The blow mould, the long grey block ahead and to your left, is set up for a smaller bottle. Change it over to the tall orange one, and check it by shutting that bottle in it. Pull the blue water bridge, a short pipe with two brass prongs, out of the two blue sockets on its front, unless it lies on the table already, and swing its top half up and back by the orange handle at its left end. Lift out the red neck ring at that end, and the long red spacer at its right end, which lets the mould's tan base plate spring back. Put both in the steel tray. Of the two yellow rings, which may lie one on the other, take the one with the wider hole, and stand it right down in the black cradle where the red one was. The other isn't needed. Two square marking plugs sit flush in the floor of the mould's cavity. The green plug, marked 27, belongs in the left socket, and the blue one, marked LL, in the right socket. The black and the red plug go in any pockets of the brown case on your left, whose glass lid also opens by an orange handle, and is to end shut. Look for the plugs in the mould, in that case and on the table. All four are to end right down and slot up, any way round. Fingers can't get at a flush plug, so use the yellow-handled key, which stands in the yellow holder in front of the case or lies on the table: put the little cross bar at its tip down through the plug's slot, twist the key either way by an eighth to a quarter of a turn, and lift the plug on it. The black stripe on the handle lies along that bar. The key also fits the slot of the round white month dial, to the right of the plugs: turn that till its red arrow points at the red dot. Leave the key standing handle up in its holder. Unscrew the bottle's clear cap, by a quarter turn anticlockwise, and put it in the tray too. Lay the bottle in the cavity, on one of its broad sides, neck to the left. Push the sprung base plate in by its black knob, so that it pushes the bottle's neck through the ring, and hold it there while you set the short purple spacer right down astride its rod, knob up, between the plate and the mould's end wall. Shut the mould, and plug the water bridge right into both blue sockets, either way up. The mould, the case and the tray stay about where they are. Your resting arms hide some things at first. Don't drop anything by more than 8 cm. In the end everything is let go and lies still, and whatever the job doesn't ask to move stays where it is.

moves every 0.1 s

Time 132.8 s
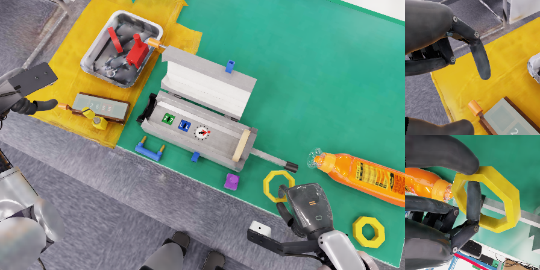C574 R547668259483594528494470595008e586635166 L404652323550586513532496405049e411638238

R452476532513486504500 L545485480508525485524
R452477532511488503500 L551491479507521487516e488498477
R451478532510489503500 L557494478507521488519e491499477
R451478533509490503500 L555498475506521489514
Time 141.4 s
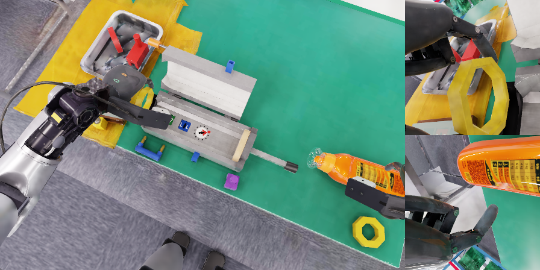C574 R611655264513599495537500593092e607621178 L457666324500600503460503409073e400630254

L500508498
L501507498
L501507498
L501507498
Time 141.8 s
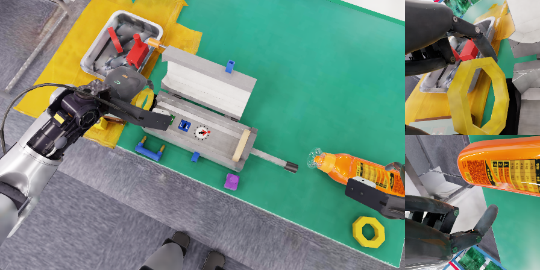C574 R611655264513599495537500593092e607621178 L457668324500600503460503409073e400631254

L501507498
L501507497
L501508497
L501507497
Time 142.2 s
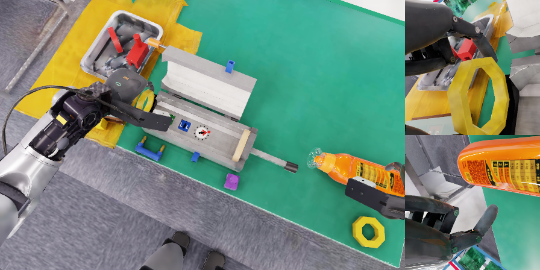C574 R611655264513599495537500593092e607621178 L457671324500600503460503409073e400631254

L502507498
L502508498
L502506498
L501505498
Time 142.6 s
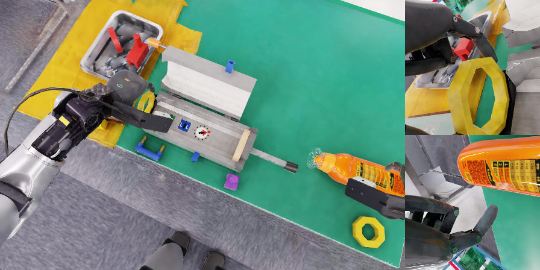C574 R611655264513599495537500593092e607621178 L457673324500600503460503409073e401631253

L501505498
L501505498
L501505498
L501504498
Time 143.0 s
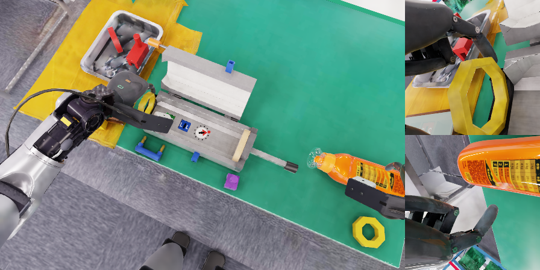C574 R611655264513599495537500593092e607621178 L457674324500600503459503409073e401631253

L501502498
L501502498
L501502498
L501502498
L501501498
L501501498
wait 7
R504510509 L500500500500501500526
R507520518500499500500 L500500500500501500526
